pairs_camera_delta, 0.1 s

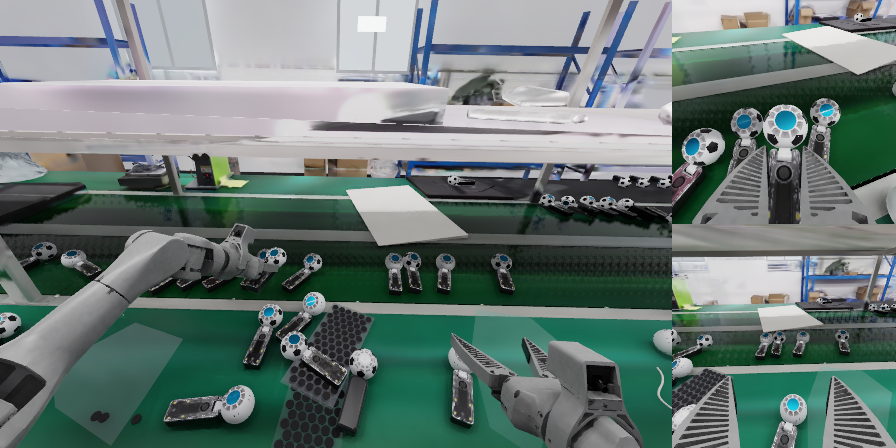R 282 217 495, 2 -13 99, 100 5 -1, 119. L -212 134 852, 24 22 95, 95 17 -28, 43. Base. Camera 632, 2 -87 -49

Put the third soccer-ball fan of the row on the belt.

R: position x=+0 y=+0 z=+0 | L: position x=+4 y=-11 z=+24 rotation rx=-0.1 ry=+2.5 rz=+1.9 grip=-43 | base forward=+0 left=+0 turn_left=+0.0
